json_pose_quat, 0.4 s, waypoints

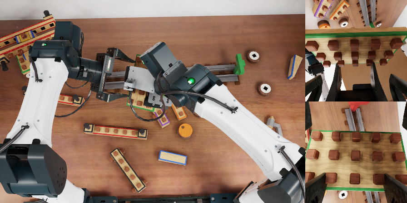R 331 23 245, 43 28 -85, 90 -22 38, 77. L 341 96 262, 5 -83 -56, 89 -22 40, 93. Camera 31 29 898, 35 0 -94, -3 -100 -1
{"right": {"position": [0.331, 0.023, 0.245], "rotation": [0.034, 0.733, 0.625, 0.267], "gripper": 0.077}, "left": {"position": [0.341, 0.096, 0.262], "rotation": [0.409, 0.747, 0.472, -0.226], "gripper": 0.093}}

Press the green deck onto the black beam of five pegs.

{"right": {"position": [0.329, 0.022, 0.248], "rotation": [0.034, 0.733, 0.622, 0.272], "gripper": 0.036}, "left": {"rotation": [0.409, 0.747, 0.473, -0.226], "gripper": 0.094}}
